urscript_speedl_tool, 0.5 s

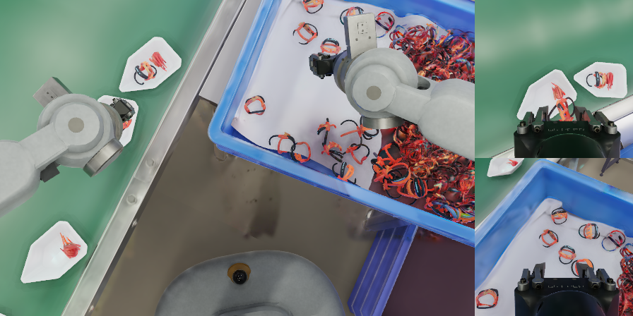R 173 956 353, -6 88 47, 99 -2 15, 53. L -221 965 229, -4 96 29, 71 -17 68, 44. Camera 1055, 0 99 16, 100 0 0

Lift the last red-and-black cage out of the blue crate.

speedl(in_tool([0.001, 0.018, 0.023, -0.02, -0.10, 0.13]), a=5) # right
rq_move(121) # right
speedl(in_tool([0.013, -0.023, 0.015, 0.07, 0.00, -0.14]), a=5) # left
rq_move(255) # left
